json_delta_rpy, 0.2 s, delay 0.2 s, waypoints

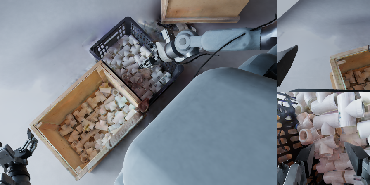R 342 -226 158, 34 43 -84, -26 -81 -52, 50. L 428 333 395, 81 -20 -55, -25 -97 -2, 101. Camera 108 38 1188, 15 -15 -98, -70 -71 0

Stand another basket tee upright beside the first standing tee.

{"right": {"position": {"x": 4.9, "y": 3.0, "z": -10.4}, "rotation": {"roll": -0.5, "pitch": -0.3, "yaw": 0.5}, "grip": 0.51}}
